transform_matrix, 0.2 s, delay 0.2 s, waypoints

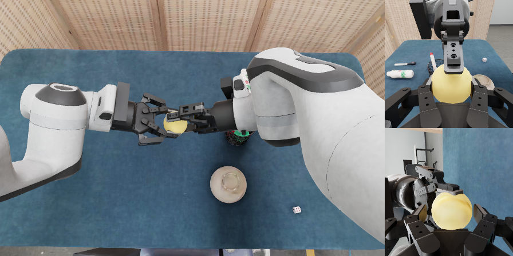R 417 41 224, -8 93 -37, 3 -37 -93, 73. L 418 48 219, 8 -92 -38, -100 -8 0, 48. Camera 173 -14 830, 36 2 -93, 8 -100 1
right matrix: 0.996 0.031 -0.081 0.417 0.087 -0.368 0.926 0.041 -0.001 -0.929 -0.369 0.224; gripper: 0.073
left matrix: 0.027 -0.997 0.077 0.418 -0.376 -0.081 -0.923 0.048 0.926 -0.004 -0.377 0.219; gripper: 0.048

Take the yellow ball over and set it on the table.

right matrix: 0.996 0.035 -0.077 0.420 0.085 -0.372 0.924 0.033 0.004 -0.928 -0.374 0.225; gripper: 0.085
left matrix: 0.034 -0.996 0.079 0.416 -0.373 -0.086 -0.924 0.063 0.927 0.002 -0.374 0.225; gripper: 0.008
